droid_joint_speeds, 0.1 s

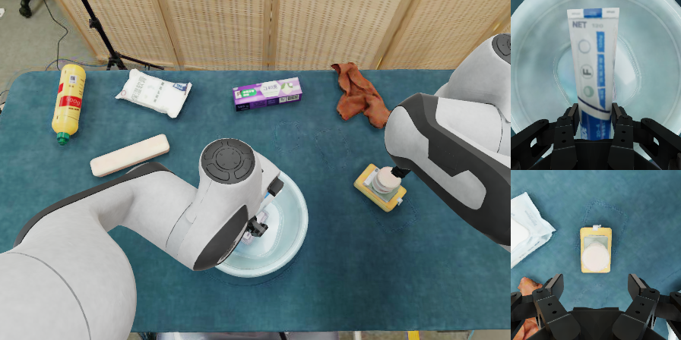R joints -13 9 7 -124 -1 133 79, 553 -301 197, 0 0 -100, -79 62 0, 75. L joints -15 3 -13 -145 1 148 -37, 412 40 123, 0 0 -100, -58 -81 0, 37. Camera 244 -9 852, 37 3 -93, 9 -100 0

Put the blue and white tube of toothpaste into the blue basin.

[0.00, 0.00, 0.00, 0.00, 0.00, 0.00, 0.00, 0.12, -0.02, 0.17, 0.00, 0.04, 0.07, 0.12, -0.08, 0.99]
